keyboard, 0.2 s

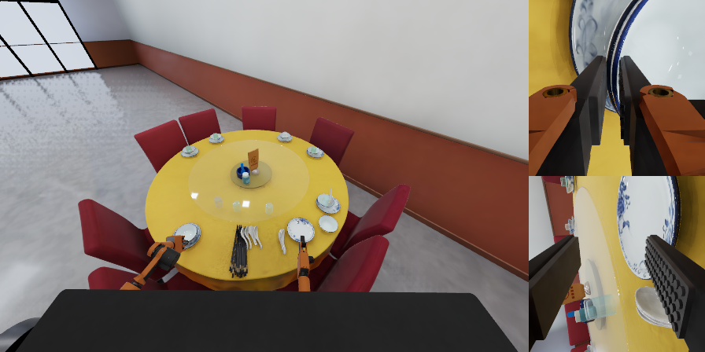R 201 855 411, 16 34 93, -6 94 -33, 43. L -426 901 423, -9 87 49, -17 -49 85, 8. Base. Camera 958, 0 68 73, 100 -1 0

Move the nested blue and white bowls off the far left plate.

R> a1 r18 s5 z2 L> r24 x7
